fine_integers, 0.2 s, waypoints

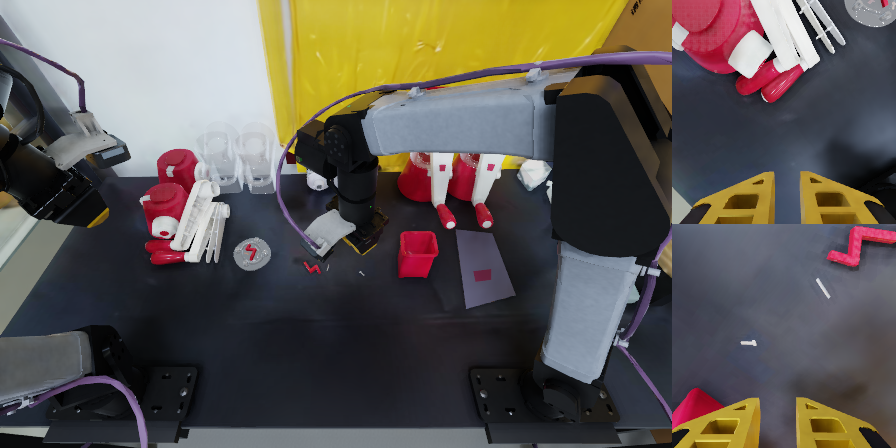R 233 -37 69, -3 -4 -100, 75 66 -5, 14. L 201 347 188, 20 -15 -97, -58 -82 1, 8. Camera -88 1 526, 63 -1 -78, 0 -100 1
23301,-3747,6919,-12910,-28469,788,1370,20064,34651,18830,28906,-9181,3646,833

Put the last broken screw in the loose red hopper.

23117,-200,5889,-9456,-29954,440,1448,20049,34638,18819,28903,-9178,3643,776
